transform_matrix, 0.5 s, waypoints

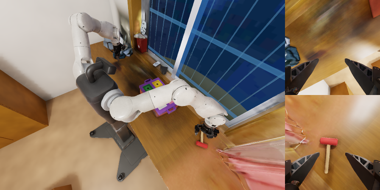R 358 -613 93, -13 -22 -97, -47 87 -14, 82. L 402 422 234, 0 1 -100, -70 -71 0, 82. Camera -110 -435 913, 41 40 -82, 70 -71 0
right matrix: -0.875 -0.467 -0.127 0.358 -0.434 0.873 -0.220 -0.613 0.214 -0.137 -0.967 0.093; gripper: 0.082
left matrix: 0.709 -0.705 -0.002 0.402 -0.705 -0.709 0.007 0.422 -0.007 -0.004 -1.000 0.234; gripper: 0.082

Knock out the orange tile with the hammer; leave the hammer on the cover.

right matrix: -0.886 -0.441 -0.146 0.368 -0.387 0.875 -0.292 -0.634 0.257 -0.202 -0.945 0.085
left matrix: 0.712 -0.702 -0.005 0.401 -0.702 -0.712 0.004 0.422 -0.006 0.000 -1.000 0.233
